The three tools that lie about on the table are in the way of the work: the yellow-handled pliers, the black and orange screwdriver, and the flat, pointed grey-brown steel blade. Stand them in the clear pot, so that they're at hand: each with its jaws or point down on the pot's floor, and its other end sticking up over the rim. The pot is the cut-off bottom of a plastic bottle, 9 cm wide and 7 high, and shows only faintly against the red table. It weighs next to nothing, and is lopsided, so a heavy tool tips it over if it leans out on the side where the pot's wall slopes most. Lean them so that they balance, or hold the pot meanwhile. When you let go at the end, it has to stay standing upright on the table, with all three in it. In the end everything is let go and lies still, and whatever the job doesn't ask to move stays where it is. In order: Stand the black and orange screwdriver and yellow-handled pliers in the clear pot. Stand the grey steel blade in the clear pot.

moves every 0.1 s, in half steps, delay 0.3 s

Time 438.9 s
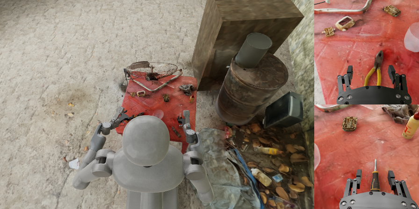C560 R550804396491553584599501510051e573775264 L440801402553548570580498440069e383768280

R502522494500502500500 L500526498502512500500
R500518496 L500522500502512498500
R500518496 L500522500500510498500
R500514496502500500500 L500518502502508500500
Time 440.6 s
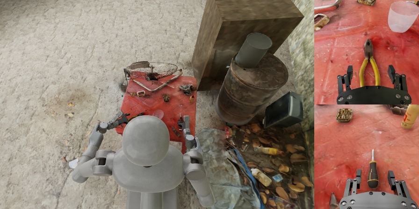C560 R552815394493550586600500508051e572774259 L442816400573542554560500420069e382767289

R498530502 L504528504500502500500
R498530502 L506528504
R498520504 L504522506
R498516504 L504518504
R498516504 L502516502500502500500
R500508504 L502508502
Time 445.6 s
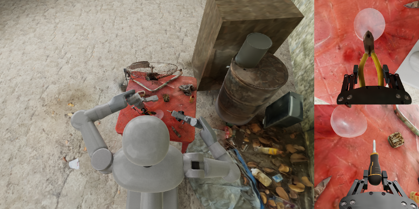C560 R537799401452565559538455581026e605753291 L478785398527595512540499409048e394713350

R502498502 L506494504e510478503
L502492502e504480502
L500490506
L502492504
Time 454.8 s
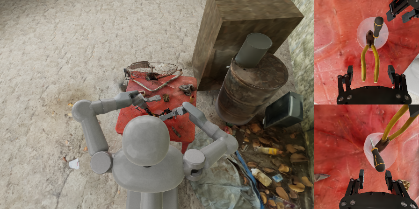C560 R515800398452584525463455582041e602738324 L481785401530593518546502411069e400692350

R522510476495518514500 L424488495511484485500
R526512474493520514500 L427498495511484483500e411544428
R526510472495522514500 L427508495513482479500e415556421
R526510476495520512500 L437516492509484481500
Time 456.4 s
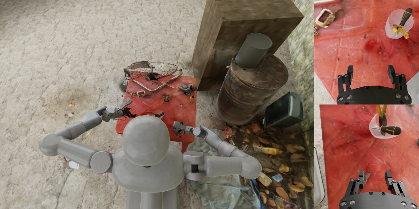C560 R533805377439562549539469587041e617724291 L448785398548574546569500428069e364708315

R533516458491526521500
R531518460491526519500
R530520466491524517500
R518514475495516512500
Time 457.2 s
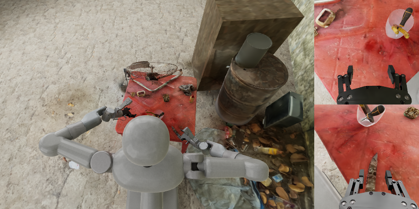C560 R543810365444552564572492569041e618715286 L448785398548575546569500428069e364708315

R506518496496506504500
R506518496498506506500
R506518498498508506500
R504514496498506502500
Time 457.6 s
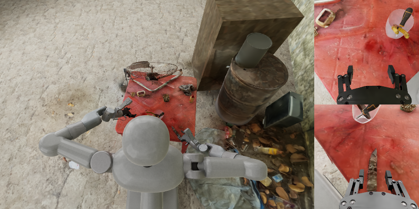C560 R544813364446551567577497564041e618718286 L448785398548575546569500428069e364708315

R504506498
R504502498
hold
hold
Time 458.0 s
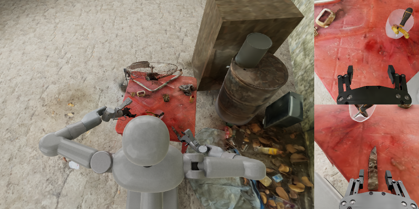C560 R545815363447550569579500561041e617720286 L448785398548575546569500428069e364708315

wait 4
R500518502
R498532502
R494530502
R494522502
R496520502
R496518502
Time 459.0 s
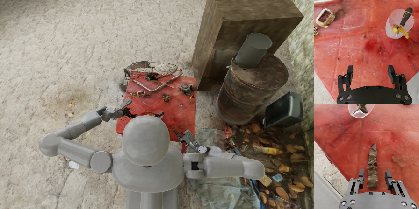C560 R545819363447550569579499561041e617723287 L448785398548575546569500428069e364708315

R496510502
R496510502
R498512502
R496514502
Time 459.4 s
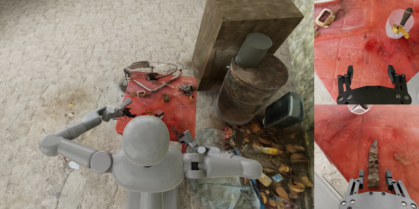C560 R545823364447550569579499561041e616726288 L448785398548575546569500428069e364708315

R496512500
R496506500498500500460
R500504498498500500460
R502504500498500500472
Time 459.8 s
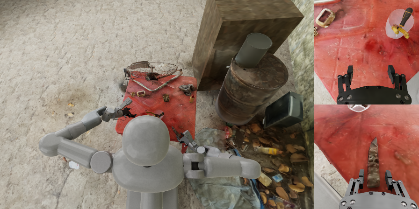C560 R544825364447550569579499561041e616728288 L448785398548575546569500428069e364708315

R502504500500500500477
R502504500500500500477
R502504500498500498477
R502504498
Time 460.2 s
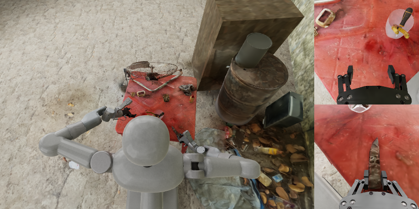C560 R544825364447550569579500561024e616729288 L448785398548575546569500428069e364708315

hold
hold
hold
hold
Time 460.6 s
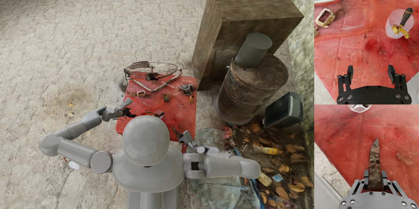C560 R544825365447550569579500561024e616728288 L448785398548575546569500428069e364708315

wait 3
R500476500502494496490
R500448500505488492490
R491432515511480487490
R484434527515474483490
R478448538517472483490
R477460542515470483490
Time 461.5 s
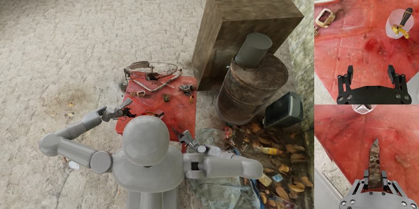C560 R544820364445552566575495566024e617724288 L448785398548575546569500428069e364708315

R475466542515470483490
R475466546517472483490
R475468546517472483490
R475468546517472485490
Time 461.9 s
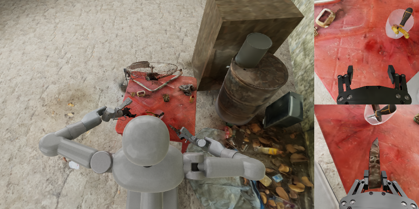C560 R540812369439554558557480579024e617721288 L448785398548575546569500428069e364708315

R477468546517472485490
R477470546515472483490
R475468546515472483490
R475466546517472483490
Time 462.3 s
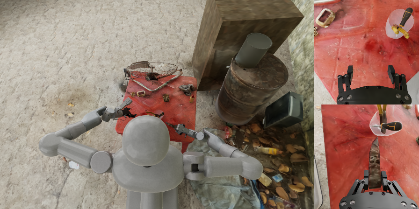C560 R535808376435557550536465587024e617724291 L448785398548575546569500428069e364708315

R475466546517472483490
R475468546517472483490
R475468546517472483490
R473466544515470483490
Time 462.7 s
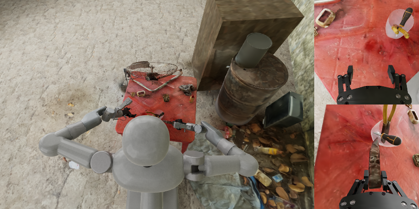C560 R531804383433562541511454588024e615728296 L448785398548575546569500428069e364708315

R473466544515470485490
R473464546517472485490e477528546
R475466544517472483490e475526548
R473468542517472485490
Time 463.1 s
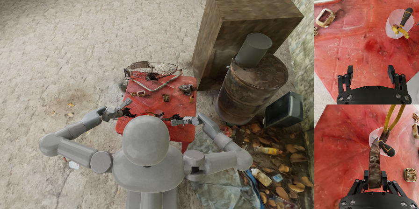C560 R526800391434567533486446583024e612733305 L448785398548575546569500428069e364708315

R473468544515470483490
R473468542515470483490
R473468542515472483490
R475470540515472483490
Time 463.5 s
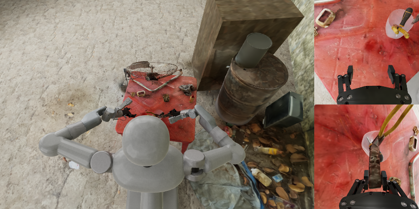C560 R522794399438574525459441570024e606737316 L448785398548575546569500428069e364708315

R473470540515470483490
R475470540515470483490
R473470542515470483490
R475470542515472483490
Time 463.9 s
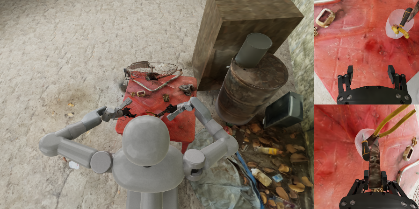C560 R517790406442579521440442555024e600737326 L448785398548575546569500428069e364708315

R475470540515472483490
R474470538515470481490
R481480523509482489490e476464532
R483482521509486491490e482460527
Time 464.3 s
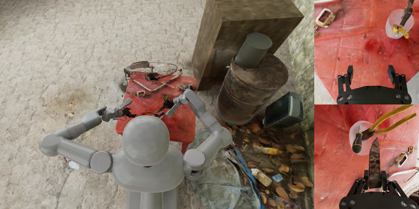C560 R513785414450585517421447532024e591734337 L448785398548575546569500428069e364708315

R492486525509482485490
R484482525509482487490
R489496515507486491490
R494508506506488494490
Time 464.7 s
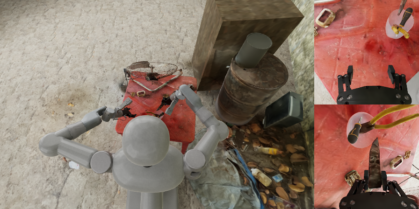C560 R510783418455588516414452519024e587729343 L448785398548575546569500428069e364708315

R494512502506490494490e494484506
R492512501504490494490e494484506
R498508502506490494490
R494508502506490496490
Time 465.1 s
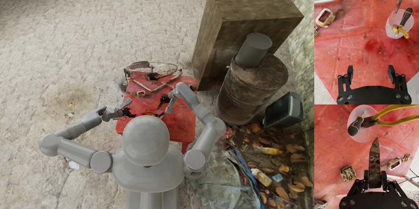C560 R508783421459590516410457508024e582727346 L448785398548575546569500428069e364708315

R496506500502494496490
R496504498
hold
hold
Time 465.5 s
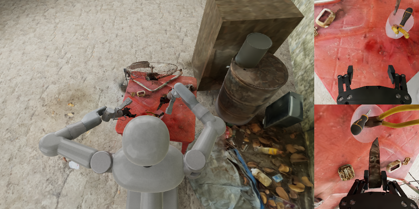C560 R508786421462591516408461501024e581726347 L448785398548575546569500428069e364708315

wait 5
R492516499500498500490
R486532497500498498490
R483548489
R487550489
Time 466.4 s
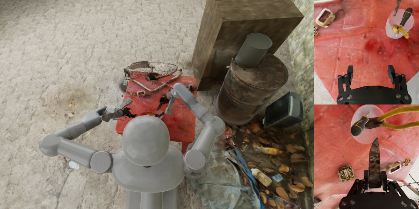C560 R507786421462591516408461501024e580726348 L448785398548575546569500428069e364708315

R493536490
R493528490
R494526494
R493528492
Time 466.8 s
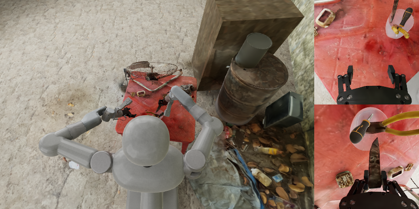C560 R505795420463592515407462500024e579729348 L448785398548575546569500428069e364708315

R493522492
R498518494
R496516496
R496516496
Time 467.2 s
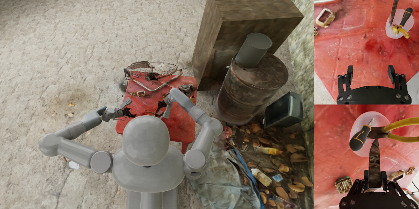C560 R504799419463591516407462500024e578731348 L448785398548575546569500428069e364708315

R496518494
R498516496
R498510496
R500504498
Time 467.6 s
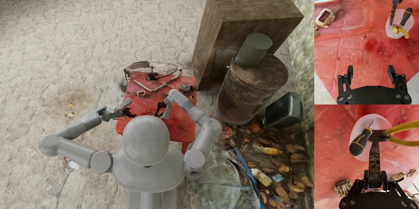C560 R503802418463591516407462500024e578733347 L448785398548575546569500428069e364708315

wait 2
R500502500500500500514
R500502500500500500512
R500502500500500500509
hold
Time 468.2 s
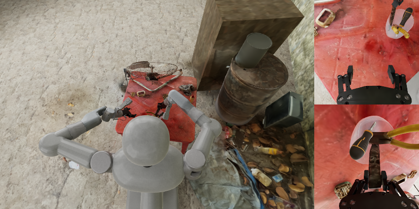C560 R503803418463591515407462500024e578733347 L448785398548575546569500428069e364708315

hold
hold
hold
R504472498498504502500
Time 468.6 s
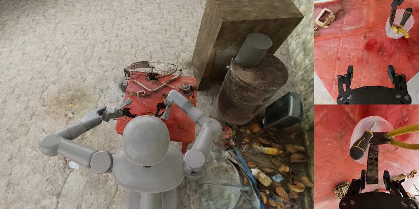C560 R503803418463591515407462500034e578733347 L448785398548575546569500428069e364708315

R508446497496510506500
R512418499499518512535
R518412497497522514535
R520414497495524514524
R520418499495528516507
R518426497495530518500
